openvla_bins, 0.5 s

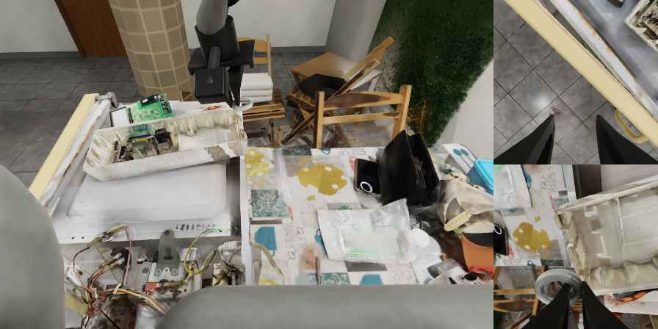R -23 -118 450, 18 62 76, -98 5 19, 10. L -428 -101 397, 20 46 87, 79 45 -42, 36. Base. Camera 649, 1 -69 -72

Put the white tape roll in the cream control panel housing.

84 164 153 142 106 112 0 128 128 128 128 128 128 103 128 128 128
